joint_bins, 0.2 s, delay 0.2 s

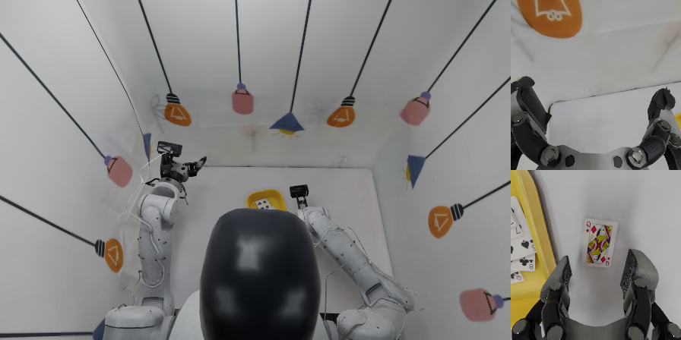R joints -56 -53 45 -103 -58 35 78, 439 -201 68, 40 -3 -92, 15 -98 10, 64. L joints 72 -83 -92 -117 76 -6 -54, 557 236 335, 94 -16 -29, -17 -99 -1, 120. Camera 26 -8 1228, 47 1 -88, 3 -100 1

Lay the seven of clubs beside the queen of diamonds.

145 108 118 153 144 112 122 135 128 128 128 128 128 128 128 255
